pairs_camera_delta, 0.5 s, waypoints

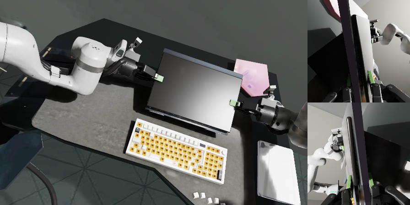R 321 6 1008, -95 -30 13, 8 19 98, 33. L 20 -93 988, 90 34 27, 31 -8 -95, 34. Camera 864, 25 -53 -81

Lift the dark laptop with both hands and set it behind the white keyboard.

R: position x=-3 y=+6 z=+10 rotation rx=-0.3 ry=-0.1 rz=-0.1 grip=-33 | L: position x=-1 y=+7 z=+12 rotation rx=+1.1 ry=-0.4 rz=+0.5 grip=-33
